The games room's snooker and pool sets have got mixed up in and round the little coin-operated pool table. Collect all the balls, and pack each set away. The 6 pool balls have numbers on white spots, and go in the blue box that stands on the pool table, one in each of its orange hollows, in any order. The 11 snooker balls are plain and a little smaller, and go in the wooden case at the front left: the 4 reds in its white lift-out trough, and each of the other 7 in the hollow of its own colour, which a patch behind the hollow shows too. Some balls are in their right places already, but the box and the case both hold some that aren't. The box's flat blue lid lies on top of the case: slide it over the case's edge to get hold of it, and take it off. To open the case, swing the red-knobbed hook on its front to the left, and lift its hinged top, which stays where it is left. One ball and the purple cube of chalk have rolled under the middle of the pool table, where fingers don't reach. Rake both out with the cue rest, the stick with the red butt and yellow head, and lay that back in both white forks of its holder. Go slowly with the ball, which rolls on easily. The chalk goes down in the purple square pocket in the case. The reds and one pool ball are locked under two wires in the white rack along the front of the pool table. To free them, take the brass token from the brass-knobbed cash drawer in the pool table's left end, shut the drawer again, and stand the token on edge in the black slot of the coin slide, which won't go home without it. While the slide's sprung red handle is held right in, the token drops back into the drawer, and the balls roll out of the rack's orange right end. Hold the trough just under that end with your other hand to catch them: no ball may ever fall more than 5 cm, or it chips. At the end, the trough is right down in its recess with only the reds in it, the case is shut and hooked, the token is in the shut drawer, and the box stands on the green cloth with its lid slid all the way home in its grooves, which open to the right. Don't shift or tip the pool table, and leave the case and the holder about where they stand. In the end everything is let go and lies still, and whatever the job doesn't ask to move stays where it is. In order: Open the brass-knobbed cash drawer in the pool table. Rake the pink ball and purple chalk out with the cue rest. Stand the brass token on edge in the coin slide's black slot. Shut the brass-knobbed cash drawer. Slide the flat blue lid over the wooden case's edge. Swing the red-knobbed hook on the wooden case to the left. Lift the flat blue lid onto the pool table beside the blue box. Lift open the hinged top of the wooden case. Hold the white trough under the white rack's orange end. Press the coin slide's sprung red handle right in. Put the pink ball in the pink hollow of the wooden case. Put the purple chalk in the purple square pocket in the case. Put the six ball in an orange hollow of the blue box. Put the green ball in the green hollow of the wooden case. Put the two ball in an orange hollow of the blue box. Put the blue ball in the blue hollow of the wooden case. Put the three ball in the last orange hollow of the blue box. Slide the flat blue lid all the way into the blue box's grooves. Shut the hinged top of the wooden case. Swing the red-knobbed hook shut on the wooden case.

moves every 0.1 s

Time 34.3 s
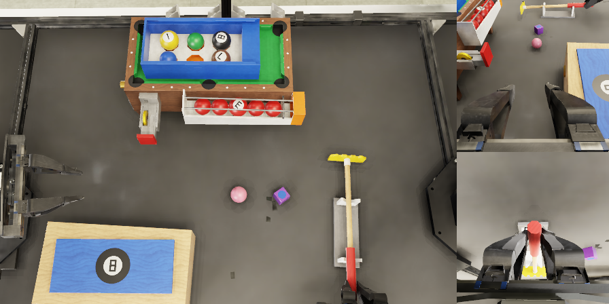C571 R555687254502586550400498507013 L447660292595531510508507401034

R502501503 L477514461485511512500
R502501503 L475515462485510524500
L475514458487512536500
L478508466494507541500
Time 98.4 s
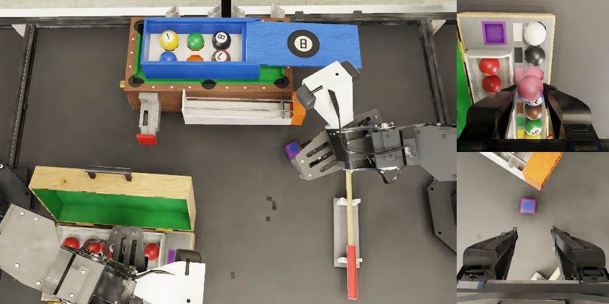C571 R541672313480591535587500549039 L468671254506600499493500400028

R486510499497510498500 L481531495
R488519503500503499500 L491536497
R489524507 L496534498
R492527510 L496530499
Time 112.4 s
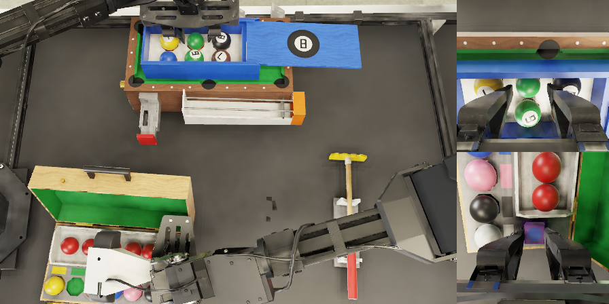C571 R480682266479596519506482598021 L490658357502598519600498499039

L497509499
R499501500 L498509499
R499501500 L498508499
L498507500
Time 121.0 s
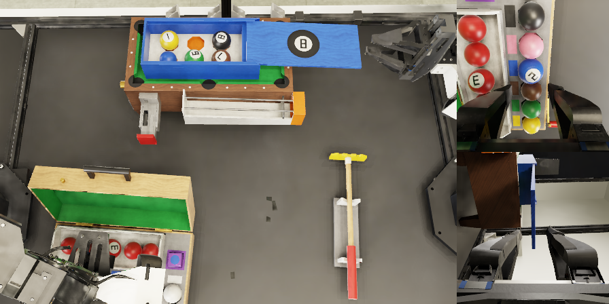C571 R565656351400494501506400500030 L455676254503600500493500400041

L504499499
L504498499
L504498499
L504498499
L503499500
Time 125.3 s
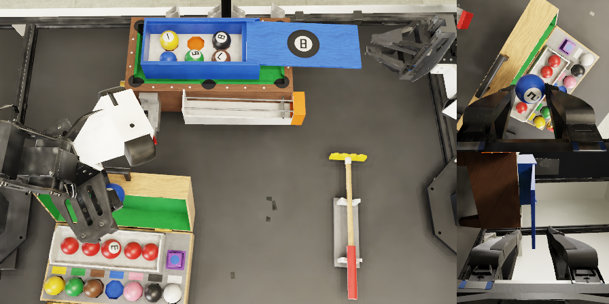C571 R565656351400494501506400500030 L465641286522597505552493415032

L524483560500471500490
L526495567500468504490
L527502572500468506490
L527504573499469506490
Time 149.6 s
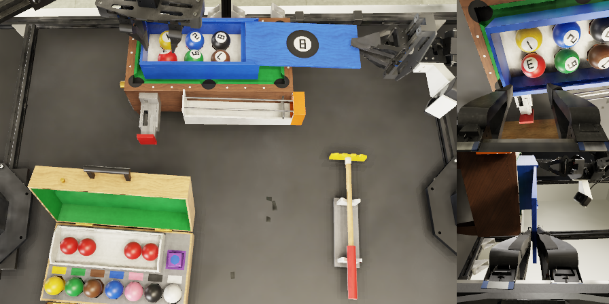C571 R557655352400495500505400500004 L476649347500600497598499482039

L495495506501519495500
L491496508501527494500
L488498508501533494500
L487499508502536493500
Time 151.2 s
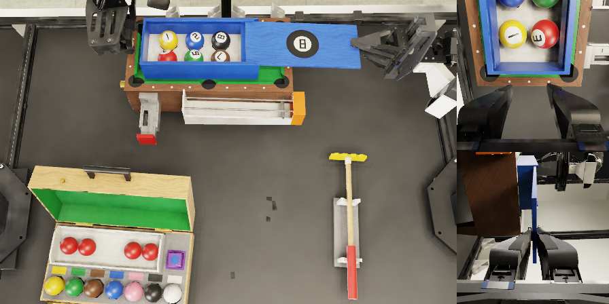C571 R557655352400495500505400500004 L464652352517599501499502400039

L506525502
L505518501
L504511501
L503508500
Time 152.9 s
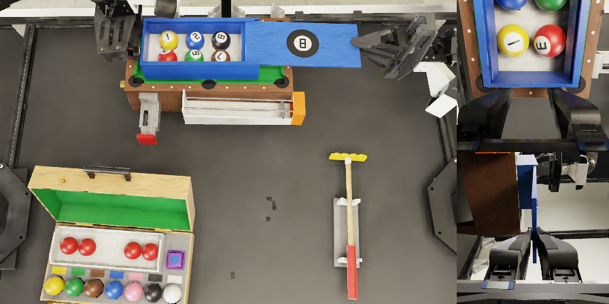C571 R558655352400496501504400501004 L466659353517598501500501400039

R495492499501501495496
R492493497501500496496
R487496497
R484498497
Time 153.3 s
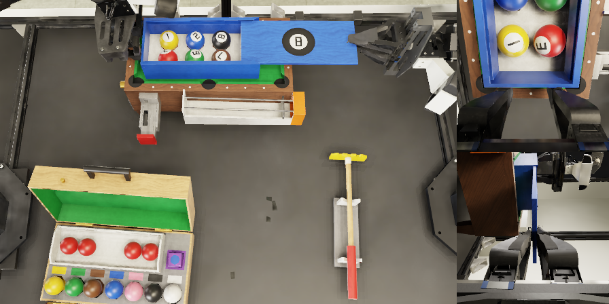C571 R555653352400500502500400501005 L466659353518598501500501400039

R480498497
R477499498
R475499498
R474500498
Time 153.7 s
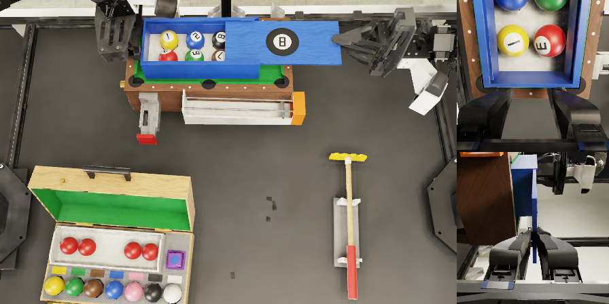C571 R549653352400500502500400501005 L466659353518598501500501400039

R474500498
R474500498
R474499498
R474499499
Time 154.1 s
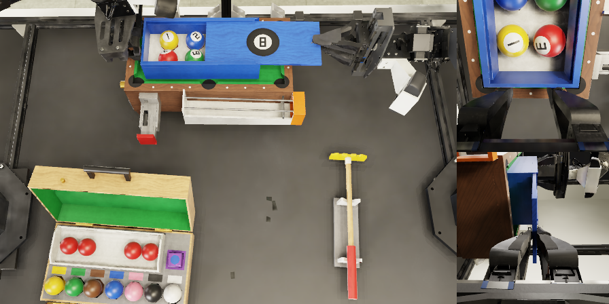C571 R540653352400500502500400501005 L466659353517598501500501400039

R474500499
R474500498
R474499499
R474499499
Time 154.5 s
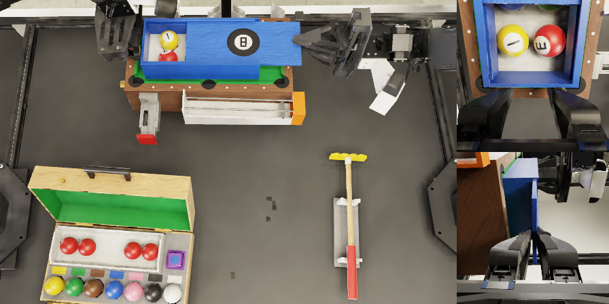C571 R531653352400500502500400502005 L466659353517598501500501400039

R474499498
R474499499
R476499499
R477500500
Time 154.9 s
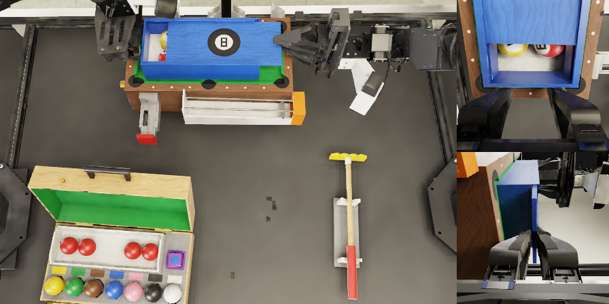C571 R523653352400500502500400501004 L466659353517598501500501400039

R485500500
R492499500
R497500499
R497499499
R497499499
R497499499
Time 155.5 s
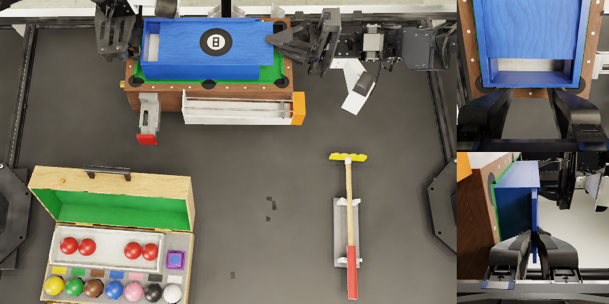C571 R521653352400500502500400501005 L466659353517598501500501400039

hold
hold
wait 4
R500500500500500500514
R500499500500500500513
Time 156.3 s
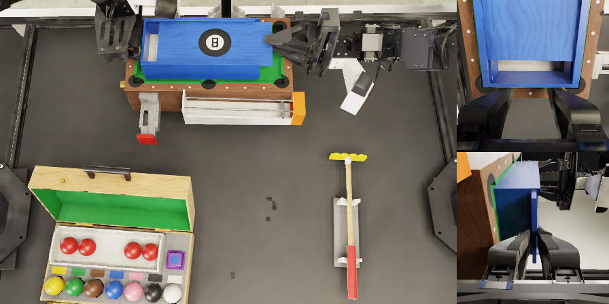C571 R520653352400500502500400500011 L466659353517598501500501400039

R500500500500500500510
hold
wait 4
R510501500
R518501501
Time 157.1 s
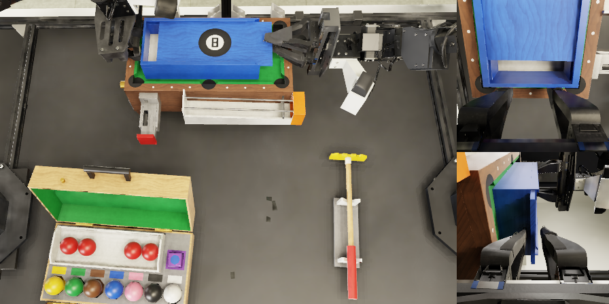C571 R520653352400500501500400500016 L466659353517598501500501400039

R522500502498500500500
R521499502496501500500
R514498501489502499500
R508498500483502499500
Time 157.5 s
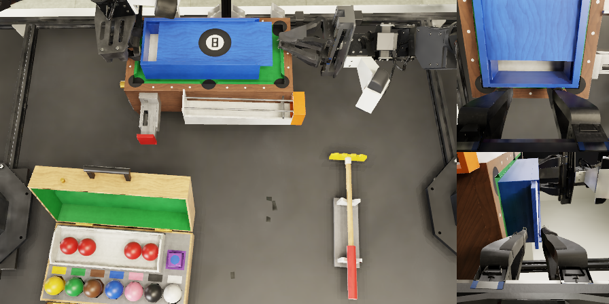C571 R526653352400502502499400509016 L466659353517598501500501400039

R504499500473503498500
R504499500466504497500
R503499500463505496500
R503499498462504496500
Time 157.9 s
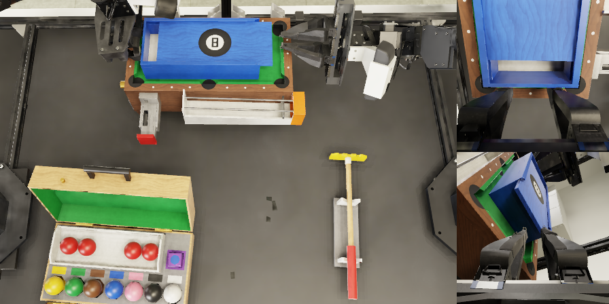C571 R527653353400507506497413550016 L466659353517598501500501400039

R502500497461504496500
R502500498461504496500
R501499497462504496500
R501499497462504496500
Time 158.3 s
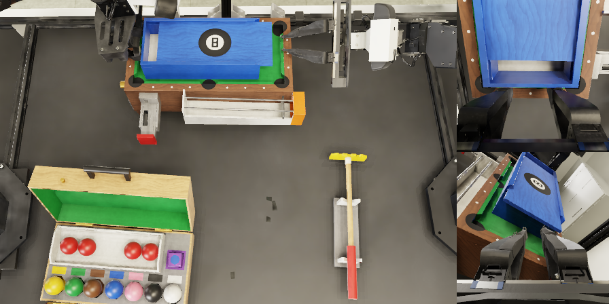C571 R528654353401515506497450586016 L466659353517598501500501400039

R501498498463504497500
R500496499464504497500
R500496500470503498500
R500496502477502498500
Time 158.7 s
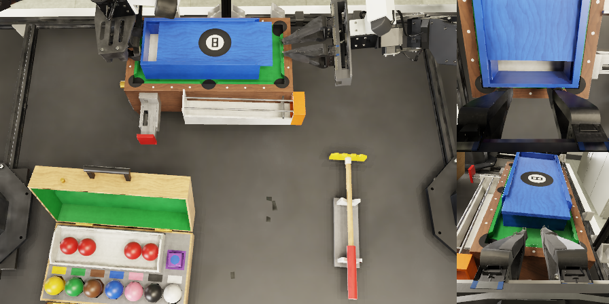C571 R528655352402521502500493600016 L466659353517598501500501400039

R501496502488501499500
R501496503496501500500
R501496503
R501495503
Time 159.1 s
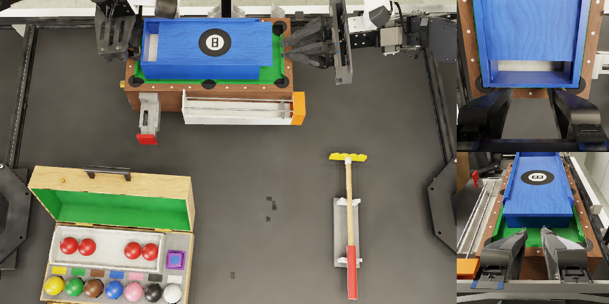C571 R528655352402522501501501600016 L466659353517599501500501400039

R501495504
R501495503
R501496503
R501497503
R500498502
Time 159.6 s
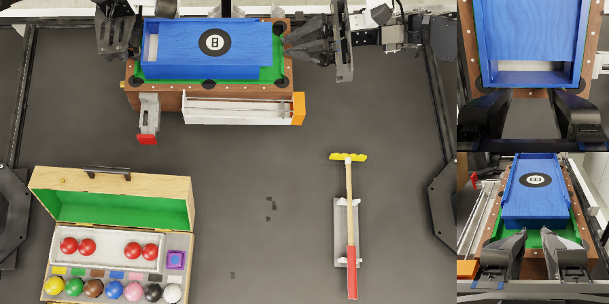C571 R528654352402522501501500600016 L466659353517599501500501400039

hold
hold
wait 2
R492500500
R483500500
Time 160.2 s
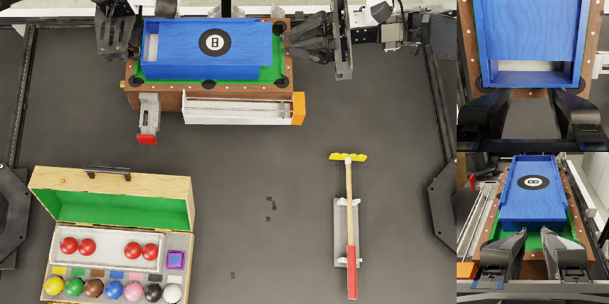C571 R527653353402521502502499600016 L466659353517599501500501400039

R478501500
R476504497
R479504497
R482504498
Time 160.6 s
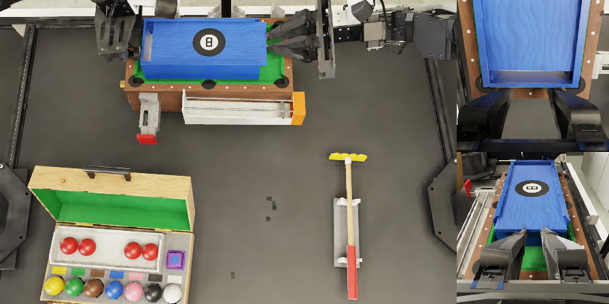C571 R520653354402521502502499600016 L466659353517599501500501400039

R488504498
R494504497
R497503498
R497503498
R497503497
R497503497
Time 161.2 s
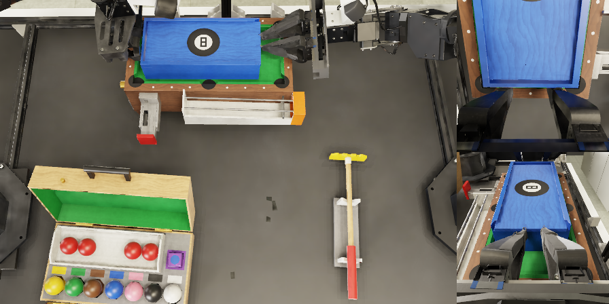C571 R519654354402521502502500600016 L466659353517599501500501400039

R498502498
R499502499
R499502499
hold
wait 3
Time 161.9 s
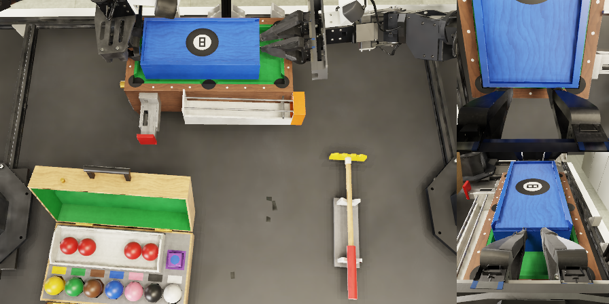C571 R518654354402521502502500600016 L466659353517599501500501400039

R509500498 L495491499500500499461
R519499498 L490482498500500499461
R534494497 L489471492500499497476
R544488500 L489466487500498495500
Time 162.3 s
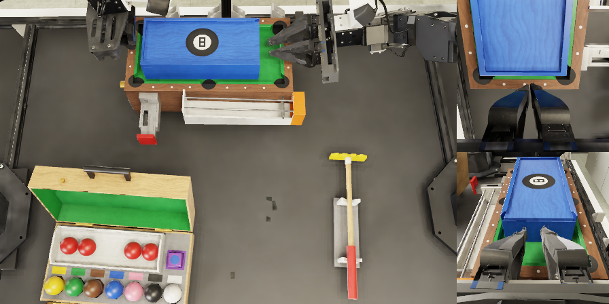C571 R524653352402522500500500600017 L464653350519598500499500400000

R547482499 L488474473497498497500
R546479496 L485486461494499500500
R538480495 L482493444491502502500
R531485496 L480495432489505503500
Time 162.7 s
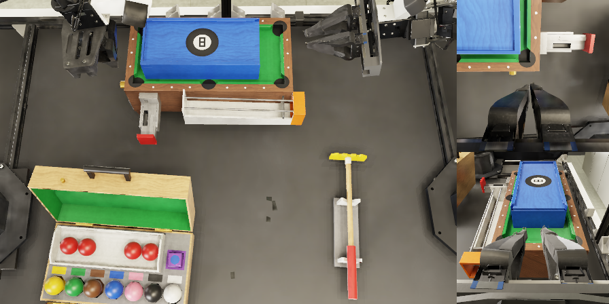C571 R537647351402521501501500600017 L459648335519598492499493400000

R519493497 L478495428489507504500
R510498498 L477497428489508504500
R505501499 L480499438491508504500
R505501500 L483501448492507504500
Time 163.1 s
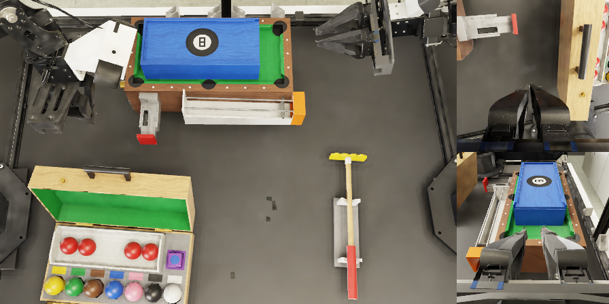C571 R540645350402521501501499600017 L452646311514597479490481402000

R505501500 L487511465491504508500
R504501500 L490521477490502512500
R504500501 L492533487490499514500
R503500501 L494541491490499514500
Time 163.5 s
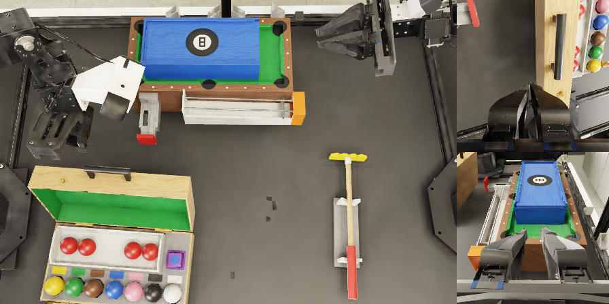C571 R541645350402521501501500600017 L449651303504595470489471405000

L496533490494499509500
L497521489497499504500
L497504477501500502500
L496493468504500501500
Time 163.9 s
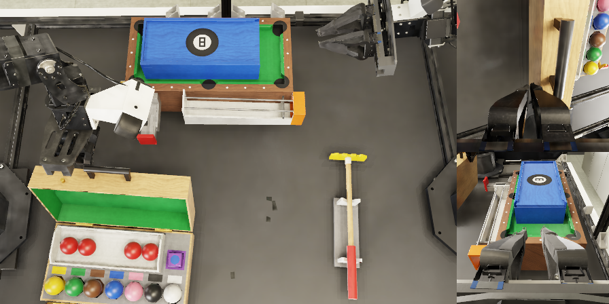C571 R541645350402521501501500600017 L448659298498594467494467406000

L495488459507501500500
L494490455508501500500
L494496452508502500500
L494502452508502500500
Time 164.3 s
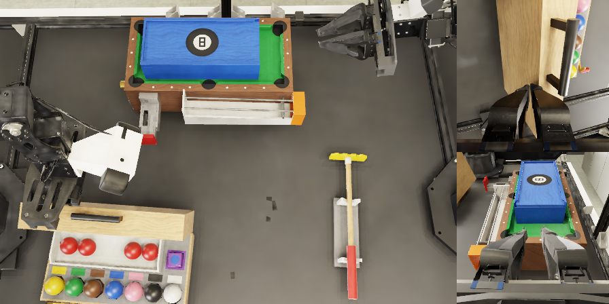C571 R541645350402521501501500600017 L447655283499597476494476403000

L494510454509501500500
L494515455509501500500
L495523459510501500500
L495529461510501500500
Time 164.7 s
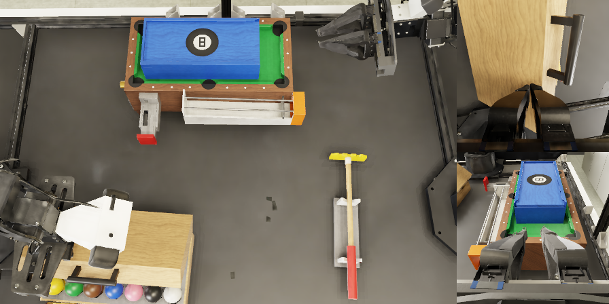C571 R541645350402521501501500600017 L446659264501599487494487401000

L496535467510501501500
L498539472510502501500
L499534482508501501500
L499528490507501500500
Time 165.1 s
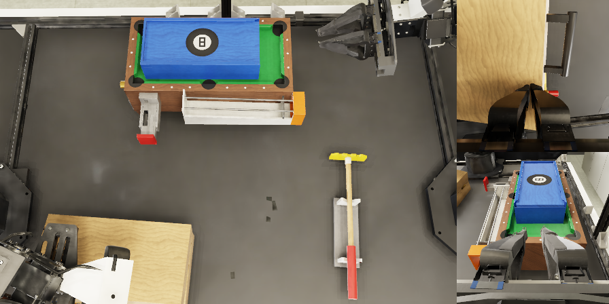C571 R541645350402521501501500600017 L445670254501600496492496400000

L499522496505500500500
L499519497504500501500
L500513500503500501500
L500508502
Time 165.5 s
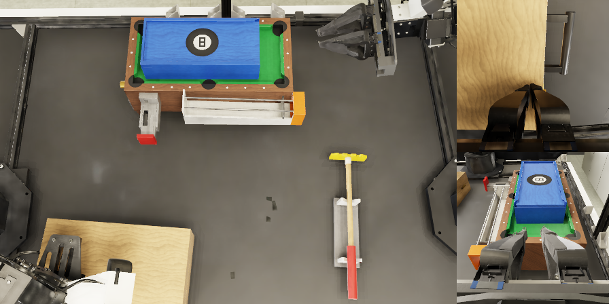C571 R541645350402521501501500600017 L445675252501600498492498400000

L500505503
L499504504
L499504503
L500503503
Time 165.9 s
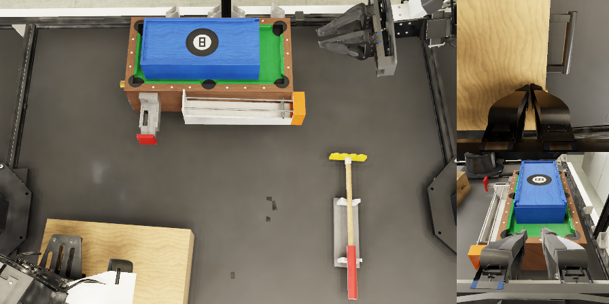C571 R541645350402521501501500600017 L445676252501600499492499400000

L500502502
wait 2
L499491501502500500500
L497482501
L488478496508499495500
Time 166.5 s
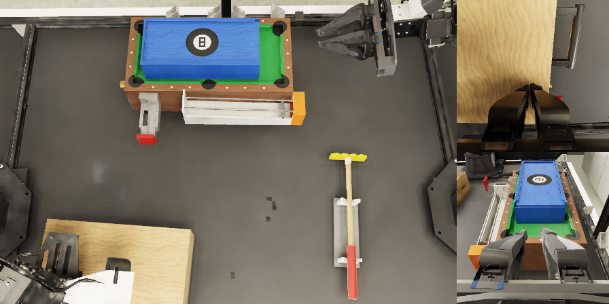C571 R541645350402521501501500600017 L443674254499600504494504400000

L479478490512499490500
L467479484515504481500
L459481484517507474500
L463493487513510474500
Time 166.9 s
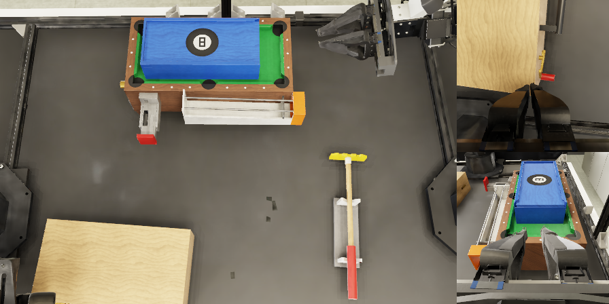C571 R541645350402521501501500600017 L433668249518596520497520402000

L470505490509511477500
L485521496504506485500
L493532498502504492500
L499539501501502497500
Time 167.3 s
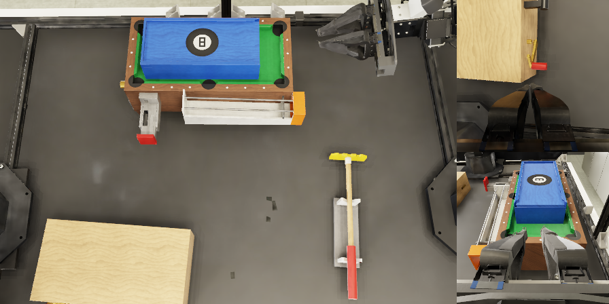C571 R541645350402521501501500600017 L425674246539589524494528404000

L500540501
L503532500
L505525499
L510511500
